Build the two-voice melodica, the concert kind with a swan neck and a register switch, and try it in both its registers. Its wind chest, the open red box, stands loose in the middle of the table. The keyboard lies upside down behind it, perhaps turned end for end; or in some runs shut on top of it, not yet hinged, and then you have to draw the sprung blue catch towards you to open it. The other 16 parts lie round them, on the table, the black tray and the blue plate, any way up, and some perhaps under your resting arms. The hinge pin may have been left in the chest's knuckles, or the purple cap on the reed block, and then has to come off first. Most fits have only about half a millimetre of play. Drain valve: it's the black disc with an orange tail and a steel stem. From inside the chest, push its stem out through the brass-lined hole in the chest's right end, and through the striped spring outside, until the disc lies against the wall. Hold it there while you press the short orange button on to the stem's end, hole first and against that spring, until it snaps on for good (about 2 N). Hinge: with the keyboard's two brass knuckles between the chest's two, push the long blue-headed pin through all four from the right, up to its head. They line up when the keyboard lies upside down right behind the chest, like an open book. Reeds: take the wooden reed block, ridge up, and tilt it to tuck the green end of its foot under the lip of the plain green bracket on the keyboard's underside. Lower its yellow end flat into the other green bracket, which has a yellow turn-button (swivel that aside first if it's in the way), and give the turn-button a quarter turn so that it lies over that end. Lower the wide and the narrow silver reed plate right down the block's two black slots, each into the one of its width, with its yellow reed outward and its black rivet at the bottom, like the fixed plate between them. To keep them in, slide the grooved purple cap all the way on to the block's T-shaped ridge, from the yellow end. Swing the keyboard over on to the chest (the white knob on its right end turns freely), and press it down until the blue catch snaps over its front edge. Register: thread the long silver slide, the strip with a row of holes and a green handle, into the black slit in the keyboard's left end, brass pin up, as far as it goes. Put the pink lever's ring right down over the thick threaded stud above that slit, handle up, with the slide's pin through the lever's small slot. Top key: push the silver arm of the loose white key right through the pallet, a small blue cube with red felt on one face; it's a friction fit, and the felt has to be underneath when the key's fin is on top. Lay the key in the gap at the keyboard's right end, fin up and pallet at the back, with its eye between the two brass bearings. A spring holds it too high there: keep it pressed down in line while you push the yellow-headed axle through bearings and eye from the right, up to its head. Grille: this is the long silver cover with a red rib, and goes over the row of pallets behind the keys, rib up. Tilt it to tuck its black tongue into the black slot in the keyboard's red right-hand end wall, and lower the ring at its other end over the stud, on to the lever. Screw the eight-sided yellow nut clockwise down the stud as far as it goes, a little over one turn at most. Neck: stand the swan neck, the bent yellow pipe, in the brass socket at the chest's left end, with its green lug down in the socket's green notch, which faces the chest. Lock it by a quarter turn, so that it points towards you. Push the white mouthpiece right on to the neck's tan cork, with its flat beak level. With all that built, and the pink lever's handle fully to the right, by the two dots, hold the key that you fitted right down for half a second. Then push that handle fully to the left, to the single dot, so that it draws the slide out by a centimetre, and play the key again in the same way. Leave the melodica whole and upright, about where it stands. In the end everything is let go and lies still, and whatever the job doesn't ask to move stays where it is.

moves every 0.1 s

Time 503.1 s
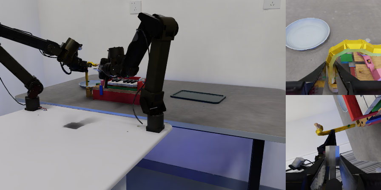C515 R447548553444516581486595472020 L425557588535552578591500459013

L513492498500504493490
L510493498500503494490
L509493498500503495490
L509492498500503495490
L509492498500503495490
L508492498500503494490
L508492498500503494490
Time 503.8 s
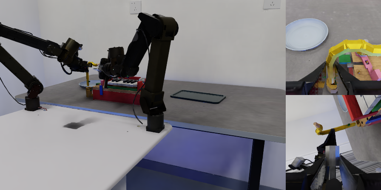C515 R447548553444516581486595472020 L425557588536552577591500458013

L509492498500503495490
L509493498500503495490
L509492498500503495490
L509492498500503495490
L509492498500503495490
L508492498500503494490
L508491498500503494490
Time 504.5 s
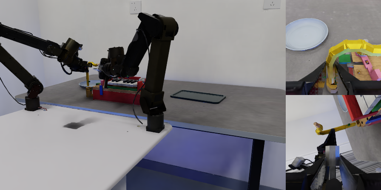C515 R447548553444516581486595472020 L425558588536552577591500458013

L509492498500503495490
L509493498500503495490
L509492498500503495490
L509492498500503495490
L508492498500503495490
L509492498500503494490
L510494498500504493490
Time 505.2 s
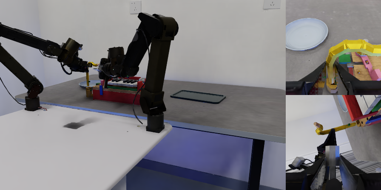C515 R447548553444516581486595472020 L426558588536552577591499458013

L510495499500504493490
L510496499500504494490
L510497498500503495490
L510498498500503495490
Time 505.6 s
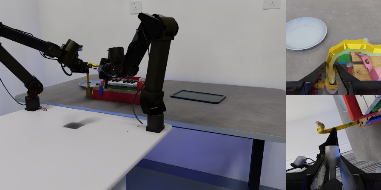C515 R447548553444516581486595472020 L426559589537552577590499457013

L508498498500503495490
L508497498501503494490
L509495498501503494490
L509492499500503494490
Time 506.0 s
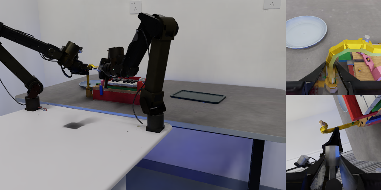C515 R447548553444516581486595472020 L426561589537552577590499457013

L509491499500502495490
L509492498500503495490
L508492498500503495490
L508491498501503494490
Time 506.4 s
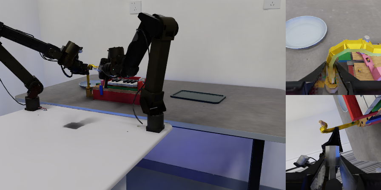C515 R447548553444516581486595472020 L426561589537552577590498457013

L509492498500503495490
L509492498500503495490
L509492498500503495490
L509491498500503495490
L509491498500503495490
L509491498500503495490
L509492498500503494490
L509492498500503494490
L509495498500503494490
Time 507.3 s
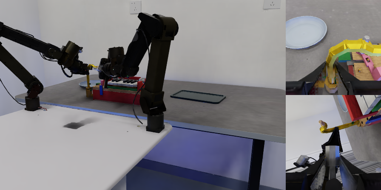C515 R447548553444516581486595472020 L426561589537552577590498457013

L509499498500503495490
L509502498500503495490
L509502498501503494490
L510497498501503494490
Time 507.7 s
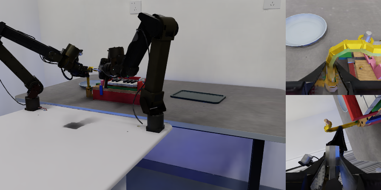C515 R447548553444516581486595472020 L426564589537552577590498457013

L509497498501502495490
L509498499501502495490
L508498499500502494490
L508497499500502494490
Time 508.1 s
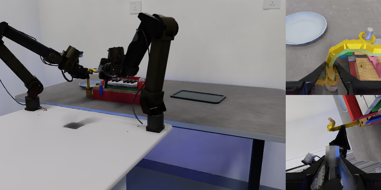C515 R447548553444516581486595472020 L426567589537552577590499457013

L509498498500502494490
L509498498500503494490
L509495499501502495490
L509493499500503495490
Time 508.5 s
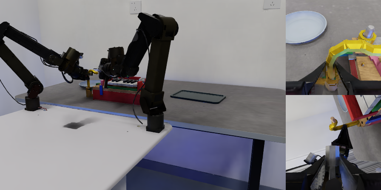C515 R447548553444516581486595472020 L426568589537551577591499458013

L508493499500502495490
L509493498500503494490
L509493498500503494490
L509493498500503494490
L510493498500503495490
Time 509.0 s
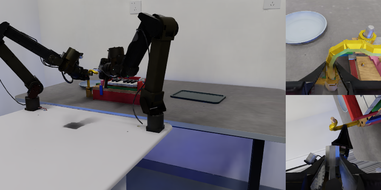C515 R447548553444516581486595472020 L426568589537551578591499458013

L510493498500503495490
L509493498500503494490
L509493498499503494490
L510493498499503494490
L510493498499503495490
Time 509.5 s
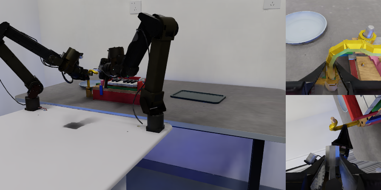C515 R447548553444516581486595472020 L426568589537551578591499458013

L510493498500503495490
L509493498500503495490
L509493498500503494490
L509493498499509494490
L508492498499515495490
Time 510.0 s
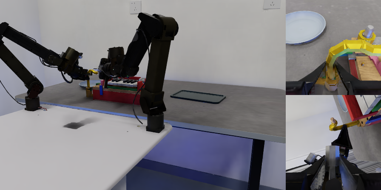C515 R447548553444516581486595472020 L426568589540552575589498454013

L509492497500519496490
L509493497502520497490
L509493497502521497490
L508493497502521497490
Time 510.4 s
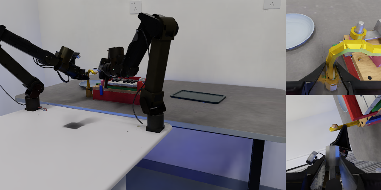C515 R447548553444516581486595472020 L426568589555552565578497437013

L508493496502521497490
L507493496503521498490
L507494496503521498490
L507494496503520498490
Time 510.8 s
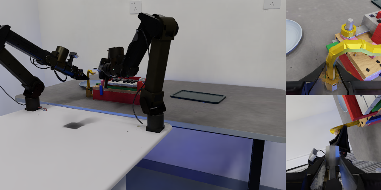C515 R447548553444516581486595472020 L426568589568552552562498422013

L506494496502520498490
L505494496502520498490
L505495496502520498490
L505495496502520498490
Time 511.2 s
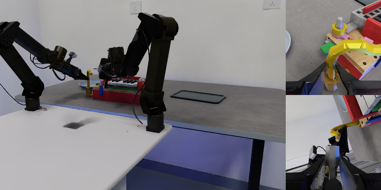C515 R447548553444516581486595472020 L426568589577552537544497410013

L504495496503520498490
L504495496503520498490
L504495496503520498490
L504496496502520498490
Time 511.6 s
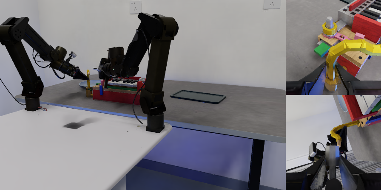C515 R447548553444516581486595472020 L426568588583552519524497403013

L503496496502520498490
L503496497503519498490
L503496497503519498490
L502496498503519498490
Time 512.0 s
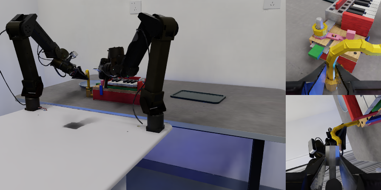C515 R447548553444516581486595472020 L427568588585552500502497400013

L502497498503519498490
L502498499504518498490
L502498499504518498490
L501499499504518499490
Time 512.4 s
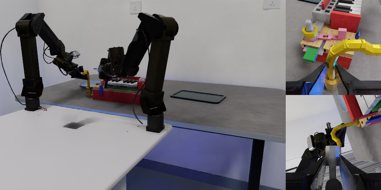C515 R447548553444516581486595472020 L427568588583552481480497402013

L501499499504518499490
L501500500503518499490
L501500500503518499490
L500500500503517499490
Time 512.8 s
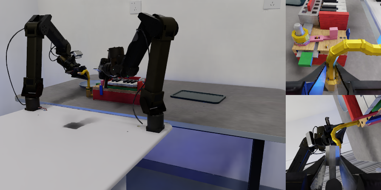C515 R447548553444516581486595472020 L427568588577552464459496409013

L500500500504511499490
L500500500503505499490
L501501502503502499490
L501501502
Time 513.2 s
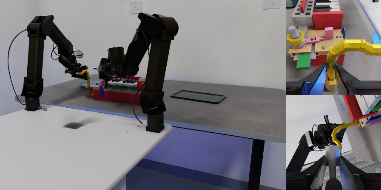C515 R447548553444516581486595472020 L426568587575552459453499412013

L501501502
L501501502
L501501503
L501501503
L501500502
L501500502
L501501502
L501501502
L501500502
R488501501 L501500502
R476502503500501501490 L501500502
R469502504 L501501502
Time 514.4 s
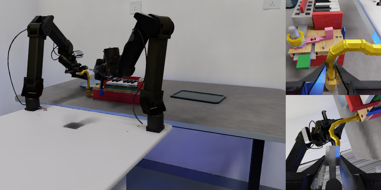C515 R440549553443516581487595472020 L426568587575552459453499412013

R469501505501503501490 L501501502
R468501505501503501490 L501500502
R468501506 L501500502
R468502506
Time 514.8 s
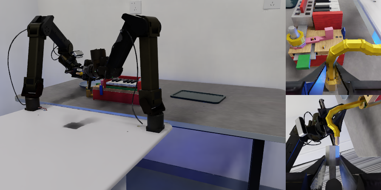C515 R427550555444515582485595473020 L426568587575552459453499412013

R471502505500503501490
R482503503 L501500502
R486502504
R485503506
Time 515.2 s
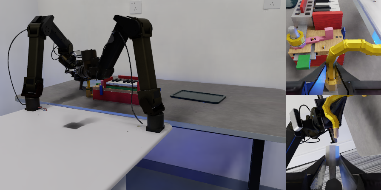C515 R418550557446514583484595474020 L426568587575553459453499412013

R486503504
R490505504
R492505506
R493506506
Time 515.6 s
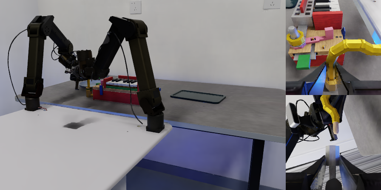C515 R414550559446513583483595474020 L426568587575553459453499412013

R496505503
R497505503
R496505504
R496506505
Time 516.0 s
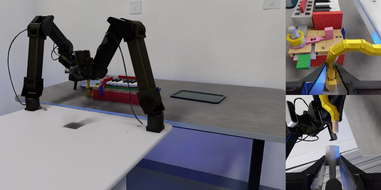C515 R412551560446513583483595474020 L426568587575553459453499412013

R496506506
R498505504
R500505502
R500505501
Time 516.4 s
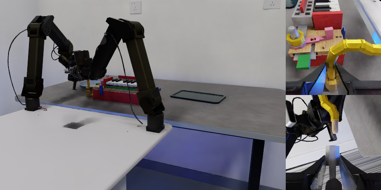C515 R411551561446513583483595474020 L426568587575553459453499412013

R500505501
R501504501
R501504501
R501504501
R501504501
R501504501
R501504501
R501503500
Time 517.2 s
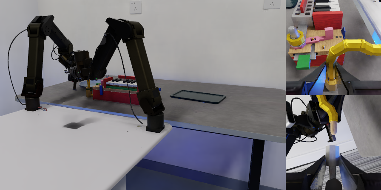C515 R411552561446514583484595474020 L426568587575553459453499412013

R500502500
hold
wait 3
R501502501
R502502503
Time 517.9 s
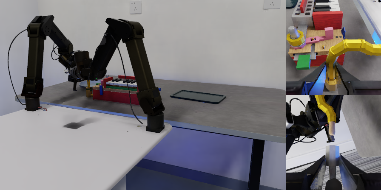C515 R411552561446515583484595473020 L426568587575553459453499412013

R503502504500499501490
R503502504
R501501503
R501499503
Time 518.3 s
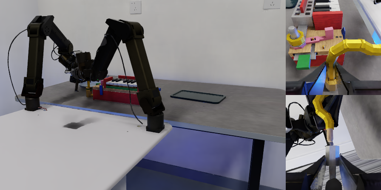C515 R412554563446515583484595473020 L426568587575553459453499412013

R501499503
R501499503
R500499502
R499498501
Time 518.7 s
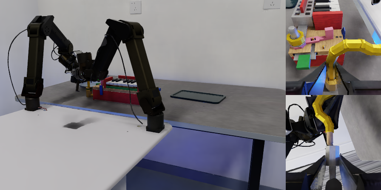C515 R413554564446515583484595473020 L426568587575553459453499412013

R499498500
R499498500
R499498500
R499498499
R499498499
R499498500
hold
R500498500
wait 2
R499498499
R499498499
R499497500
R499495500
R499496500
R500498499
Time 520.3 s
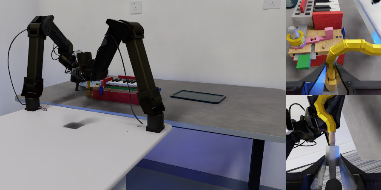C515 R413553564446514583484595473020 L426568587575553459453499412013

hold
hold
R500498499
R500498499
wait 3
R500500501
R501501503
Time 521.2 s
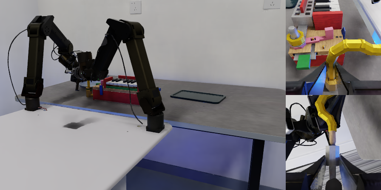C515 R413553564446514583483595473020 L426568587575553459453499412013

R502501504
R502501504
R501502504
R502502505
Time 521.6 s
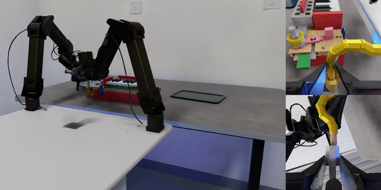C515 R413553565445514582483595473020 L426568587575553459453499412013

R502502505
R503502505
R503502505
R503502505
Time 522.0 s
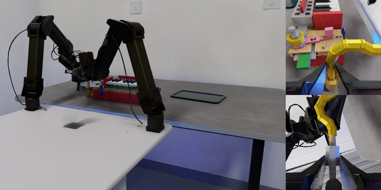C515 R413553566444514582484595472020 L426568587575553459453499412013

R503501504
R502501503
R502500503
R502500503
R502500502
R502500502
R502500503
R502500503
R502500502
R502500502
R503500503
R503500503
R502500502
R503500503 L500501500
R505501505
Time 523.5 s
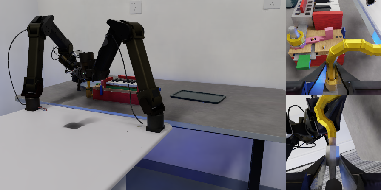C515 R414554567444515582484595472020 L426568587575553459453499412013

R505502506501502500490
R506502506501503500490 L500501499500500500490
R507502507500504499490
R508502507500504499490 L499501498
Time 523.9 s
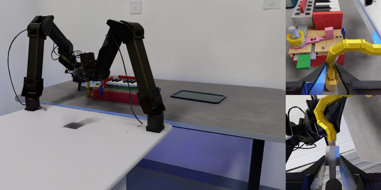C515 R414554568444514582483595472020 L426568587575553459453499412013

R509503508500504499490 L499501498499500501490
R509503508500504499490 L499501498
R510503509500505499490 L499501497
R511503510500505499490 L499501497
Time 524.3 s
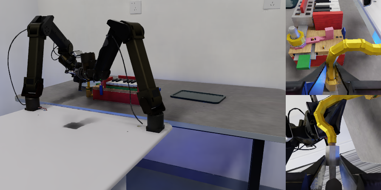C515 R415554568444515582484595472020 L426568587575552459453499412013

R512504510500505499490 L499501496
R512504511500506498490 L499501496
R512503510500506498490 L498501496
R512504509500506498490 L498501496
R511504509500506499490 L499501496
R511503509500506499490 L499501496
R511503509500506499490 L498501496
R511503509500506498490 L498501496
R511503509500506499490 L499501496
R511504509500506499490 L499501496
R511503509500506499490 L498501496
R511503509500506499490 L498501496
R511503509500506499490 L499501496
R511503509500506498490 L499501496
R511503509500506498490 L498501496
R512504509500506498490 L498501495498501502490
R513504509499506499490 L498501494497501502490
